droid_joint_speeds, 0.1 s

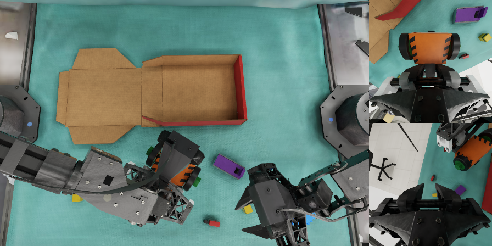R joints 33 -7 41 -1 16 25, -218 -124 148, -35 56 -75, 94 24 -26, 35. L joints -24 21 2 6 65 -84, -161 52 94, 8 -5 -100, -53 -85 0, 28. Camera -140 10 680, 21 -2 -98, -1 -100 2

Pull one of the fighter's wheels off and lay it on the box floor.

[-0.20, -0.14, 0.24, 2.05, -0.38, -2.28, 0.46, 0.06, -0.01, -0.06, -0.03, 0.06, -0.10, 1.00]
